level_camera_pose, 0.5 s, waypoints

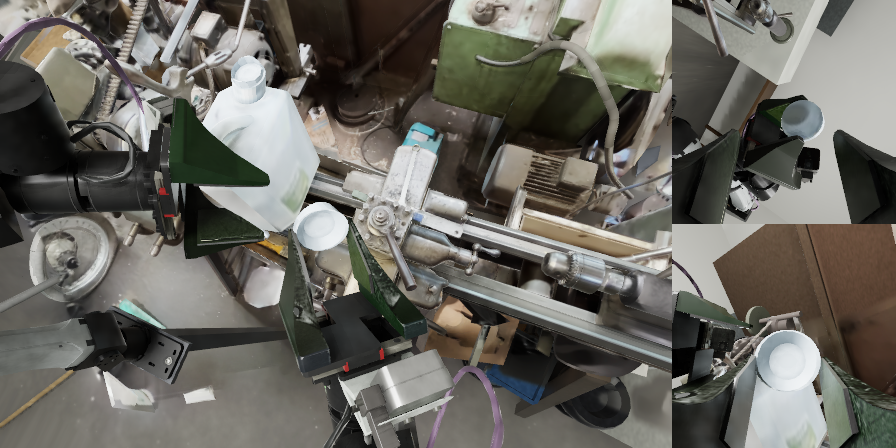R -64 292 76, -6 -50 86, 89 36 27, 50. L -138 295 114, 87 47 14, 38 -83 41, 76. Camera 648, -17 94 29, 98 18 0
R484573269494450586589536527050 L466574278587547514538417541076

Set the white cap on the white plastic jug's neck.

R478568260496435576573549547009 L468569273591540512532415542075
